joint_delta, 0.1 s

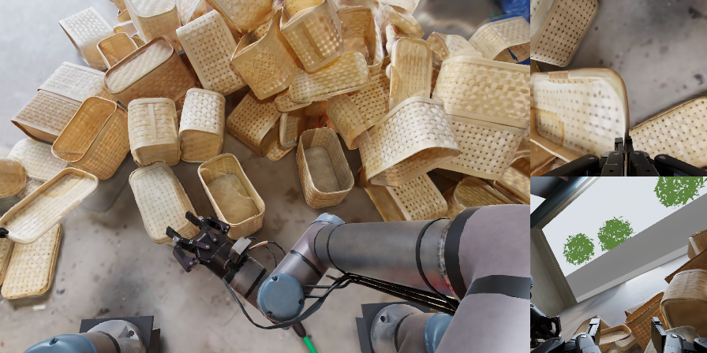R joints 136 -71 140 -72 86 28, 268 172 311, 63 78 3, 70 -55 -45, 55. L joints 133 -80 135 -150 -112 -19, 287 641 230, 32 -22 -92, -82 42 -38, 4. Camera 84 1 956, 42 -4 -91, -5 -100 2

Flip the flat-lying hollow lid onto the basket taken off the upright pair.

R481462511525494319499 L449393403755523515496
